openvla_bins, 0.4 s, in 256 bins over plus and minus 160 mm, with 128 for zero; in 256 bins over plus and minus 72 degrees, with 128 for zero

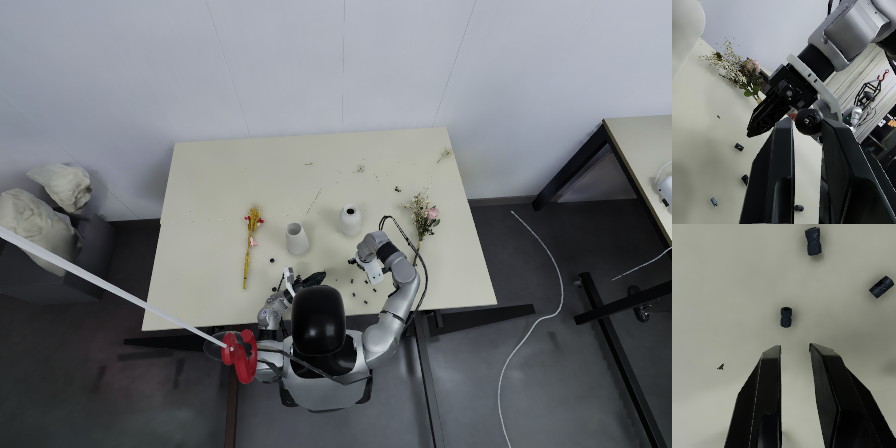R 94 142 1185, -3 40 91, -89 40 -21, 13. L -45 163 1088, 84 -54 3, 26 35 -90, 14. Camera 1160, 0 -46 -89

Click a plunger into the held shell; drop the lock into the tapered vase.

128 129 128 128 128 128 46 128 128 128 128 128 128 0
